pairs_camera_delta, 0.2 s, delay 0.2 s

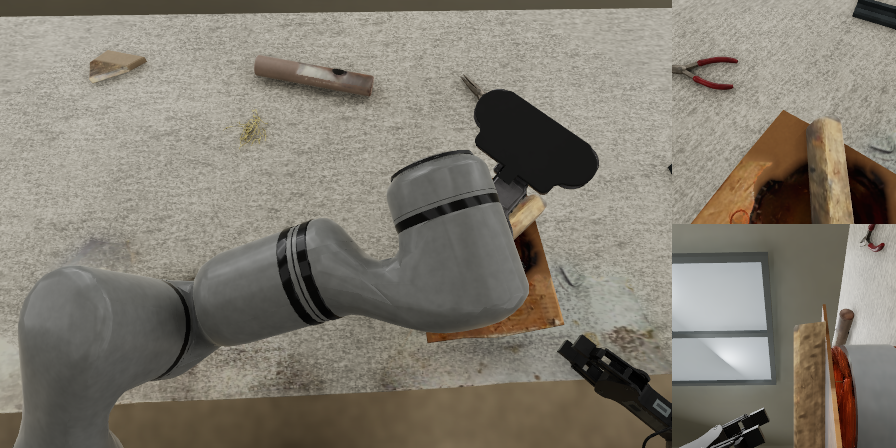R 290 151 629, -75 -62 23, 0 35 94, 35. L 169 23 592, 32 6 95, 67 69 -27, 57. Camera 758, 0 -35 -94

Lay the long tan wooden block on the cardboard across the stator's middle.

R: position x=+0 y=+0 z=+0 grip=+1 | L: position x=-8 y=-10 z=-41 rotation rx=+0.3 ry=+0.2 rz=-0.2 grip=+1
